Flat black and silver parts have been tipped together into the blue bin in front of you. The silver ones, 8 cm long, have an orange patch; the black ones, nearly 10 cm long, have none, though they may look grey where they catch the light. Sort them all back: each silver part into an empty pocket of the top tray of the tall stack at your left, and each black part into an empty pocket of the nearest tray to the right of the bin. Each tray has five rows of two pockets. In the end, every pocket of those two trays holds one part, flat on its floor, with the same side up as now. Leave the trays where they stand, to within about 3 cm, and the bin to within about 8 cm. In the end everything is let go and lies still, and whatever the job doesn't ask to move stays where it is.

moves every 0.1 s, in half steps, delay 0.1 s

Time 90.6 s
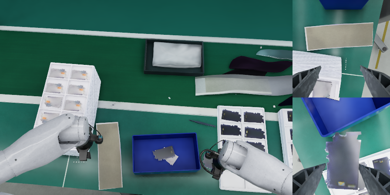C568 R574795282495600503528499596054e604672242 L433765302500600500504500400067e377677254

R617580445497466494490
R567586466498478500490
R541586470498488500490
R515570485
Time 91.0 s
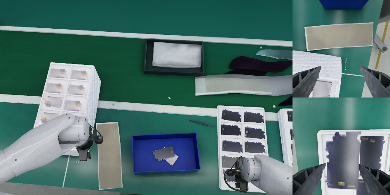C568 R592810275499600502508499600054e605675242 L433765302500600500504500400067e377677254

R501552492498498502490
R496534498
R496524498
R496512500
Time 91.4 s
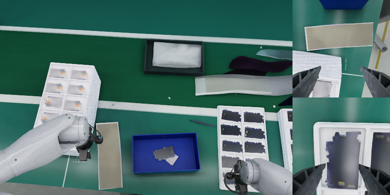C568 R592818274498600501506499600054e608684241 L433765302500600500504500400067e377677254

R496504500
hold
hold
R498500502502502500514
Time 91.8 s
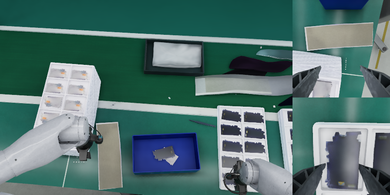C568 R592819273498600500507500600054e608685241 L433765302500600500504500400067e377677254

R498500502500502500508
R496494500
R498488502
R500474502
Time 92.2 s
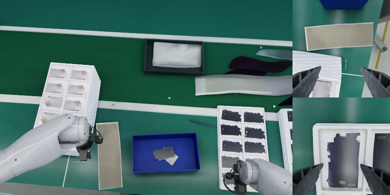C568 R592818274498600500508500600062e607683241 L433765302500600500504500400067e377677254

R498464502
R485446509502496498500
R469434515
R438426526502494498500
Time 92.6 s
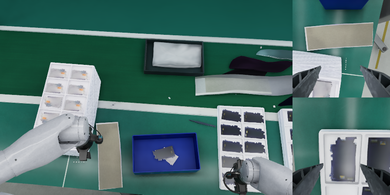C568 R588808275497600500507500600062e605676243 L433765302500600500504500400067e377677254

R415428534502492498500
R391438542502490500500
R383448543502490500500
R371462540502490502509
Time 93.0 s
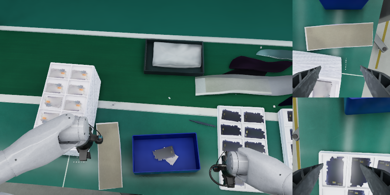C568 R569795282500600501502499600062e602672247 L433765302500600500504500400067e377677254

R367472539502490504509
R365484535498490502505
R366492533498488500500
R370508532498486498500
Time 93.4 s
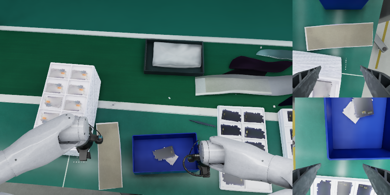C568 R542790292499600503497497600070e597678262 L433765302500600500504500400067e377677254

R373516534498486498500
R377532536498486498500
R381546535500488498500
R406564527500490498500e395538582
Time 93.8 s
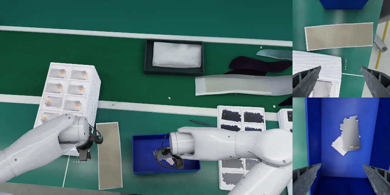C568 R518795300500600503490497599070e580683284 L433765302500600500504500400067e377677254

R429576519498492500500e403538563
R467566509
R486552501
R498528498
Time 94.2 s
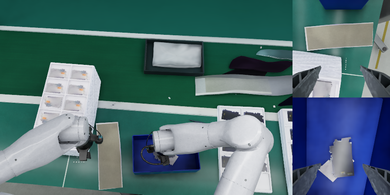C568 R509807303499600502487498599070e567689293 L433765302500600500504500400067e377677254

R500510498e484498505
R500502500e488492503
R502500504
hold
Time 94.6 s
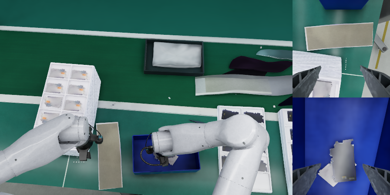C568 R508809302499600502487498599070e565690295 L433765302500600500504500400067e377677254

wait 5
R500512500500492500500
R500524500500482498500
R500538496500482498500
R498546496500486500500
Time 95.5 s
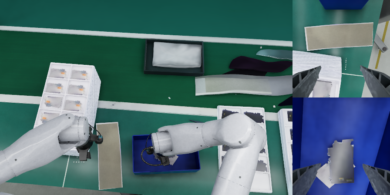C568 R509813303500600503478497597070e562691296 L433765302500600500504500400067e377677254

R499538494498492500500e475516510
R501528494e481512508
R500514498
R500508498
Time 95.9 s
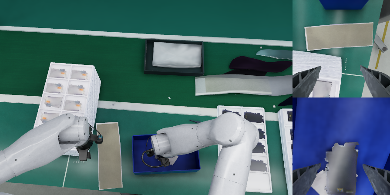C568 R509818303500600502474498597070e559694297 L433765302500600500504500400067e377677254

R500504498500500500475
R500504498500500500475
R500502496500500500485
R500502496500500500491
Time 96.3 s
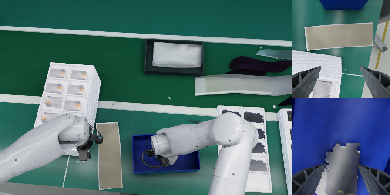C568 R509819303500600502475498597054e559694297 L433765302500600500504500400067e377677254

R500502496498500500491
R500502496498500500491
hold
hold
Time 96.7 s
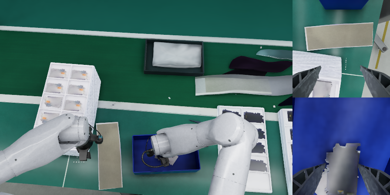C568 R509819303500600502474498597054e559693297 L433765302500600500504500400067e377677254

hold
R500494498
R500488498
R500472498
R500460500
R510436499
R522418496
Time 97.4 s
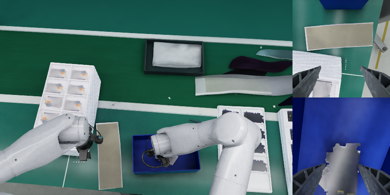C568 R510812301500600501474499597054e562687295 L433765302500600500504500400067e377677254

R551408489502506500490
R577404483502508500490
R604420476502510500490
R618436475502512502490
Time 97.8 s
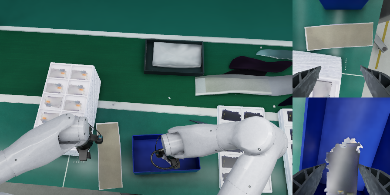C568 R524795297501600501477499597054e575674283 L433765302500600500504500400067e377677254

R628454468500514502490
R630466470502516502490
R632480468502516502490
R630488468502516504490e566488369
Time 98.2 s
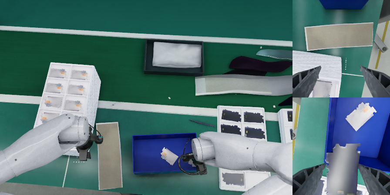C568 R551789289501600501485500599054e591665262 L433765302500600500504500400067e377677254

R630498468502516502490e547492381
R628506470502516502490
R632516474502514502490
R638522473502514500490
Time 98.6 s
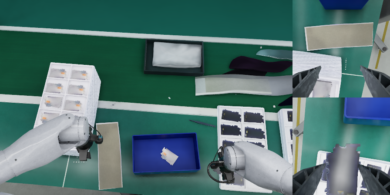C568 R577791282499600501493499600054e598663244 L433765302500600500504500400067e377677254

R638534469502514498490
R634542469502512496490
R620558469500512498490
R609570468498512500490
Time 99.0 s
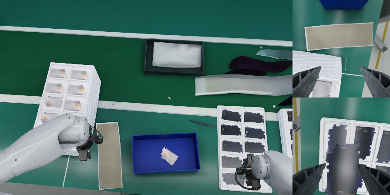C568 R604799276500600502501498600054e601666241 L433765302500600500504500400067e377677254

R578578473498508500490
R554580481500506500490
R521568490
R508552495
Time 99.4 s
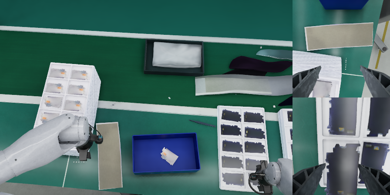C568 R617814272501600501505499600054e606678240 L433765302500600500504500400067e377677254

R498534498
R498524500
R498512500
R498504502
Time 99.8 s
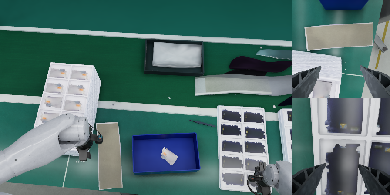C568 R616819272500600501506499600054e608684238 L433765302500600500504500400067e377677254

hold
hold
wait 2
R500500502500500500514 L512506501500504500500
R500500502500500500507 L526510500500506500500
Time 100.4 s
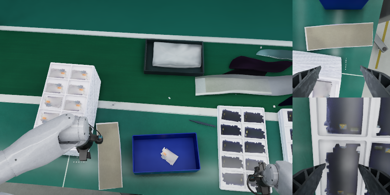C568 R616819272500600501506499600057e608684238 L434765302500600500503500400067e379676256

R500494500 L556522499500512500500
R500488500 L580532497500518500500
R498476502 L602544493498526502500e572480606
R498466502 L614550491498528502500e593488616
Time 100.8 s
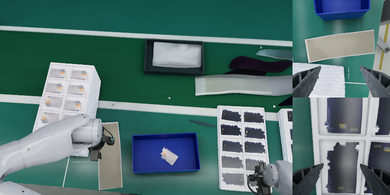C568 R616817272500600501506499600061e608683238 L446770302501600501495501400067e385675267

R495448514500500500507 L620556495498532502500
R490436525498500500507 L624558494498532502500
R486430540498500498505 L628560494498530500500
R480432548 L628560492498528500500e638522580
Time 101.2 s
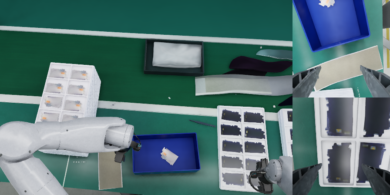C568 R614806276500600499507501600067e604674241 L474782302500600501472501404067e409677290

R482448542 L626562492498528500500e648518563
R489466529 L622562497502530502500
R493484513 L620566497500528502500
R497494506 L620568495500528500500
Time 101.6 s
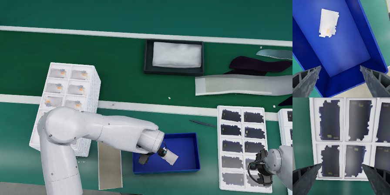C568 R612798282500600500507500600067e602669241 L499794302500600501453501412067e436683300

L602566495500522500500
L586566492500520500500e604542494
L552554495500512500500e572532491
L526542496500506502500
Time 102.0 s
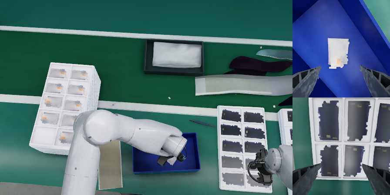C568 R612798282500600500507500600067e602669241 L516806301501600501442501419067e455691301

L508524499
L504508498
hold
hold
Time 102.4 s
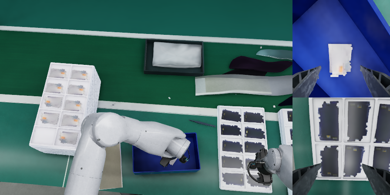C568 R611798282500600500507500600067e602669241 L517809301500600501441501419067e459694301

hold
L502516500
L502532502
L500544502
L500546500498500500500
L500536498
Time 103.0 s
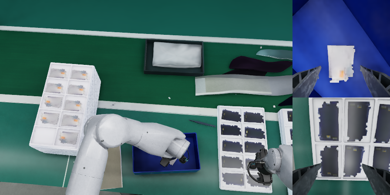C568 R611798282500600500507500600067e602668241 L517816301500600500441501419067e460698301

L500526500
L502512500
L500504500
Le494508503
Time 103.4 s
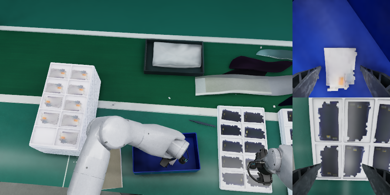C568 R611798282500600500507500600067e602668241 L517819301500600500441500419067e461701300

Le494508503
hold
hold
hold
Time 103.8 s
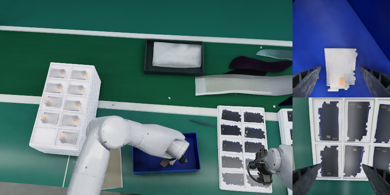C568 R611798282500600500507500600067e602668241 L517819301500600500441500419067e461702301

hold
L500500500500500500475
L500500500500500500475
L502500500500500500485
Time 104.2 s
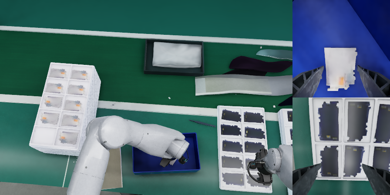C568 R611798282500600500507500600067e602668241 L517819301500600500441500419051e460702301

L500500500500500500492
L500500500500500500492
L500500500500500500492
L500494500
L500488500
L500472502
L498462502
